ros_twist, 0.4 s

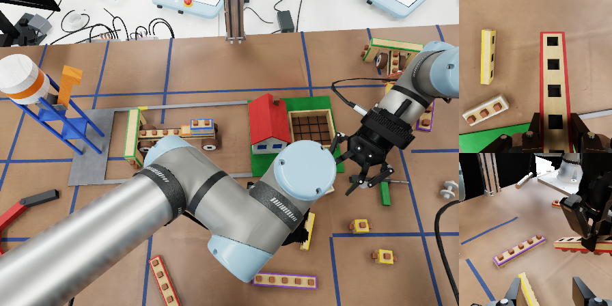R 393 -223 198, -61 56 -56, 66 75 4, 51. L 374 -88 165, 15 3 -99, 14 99 5, 31. Camera 192 -19 828, 41 5 -91, 0 -100 -5

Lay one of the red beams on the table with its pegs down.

right_twist: {linear: {x: -0.024, y: -0.053, z: 0.000}, angular: {x: -0.08, y: -0.04, z: -0.23}}
right_gripper: {position: 0.051}
left_twist: {linear: {x: 0.002, y: 0.001, z: -0.035}, angular: {x: 0.00, y: 0.25, z: 0.06}}
left_gripper: {position: 0.000}
